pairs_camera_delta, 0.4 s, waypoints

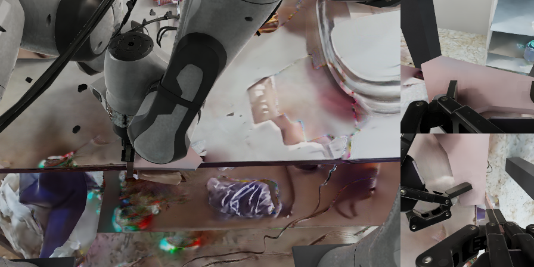R -163 44 850, -16 53 83, 0 84 -54, 5. L -102 49 931, 26 96 -10, -95 24 -18, 88. Camera 833, 3 -54 -84

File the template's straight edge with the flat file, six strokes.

R: position x=+8 y=+1 z=+7 rotation rx=-0.4 ry=+0.2 rz=+0.3 grip=-5 | L: position x=-1 y=+16 z=+25 rotation rx=+1.5 ry=-1.1 rz=-0.1 grip=+1
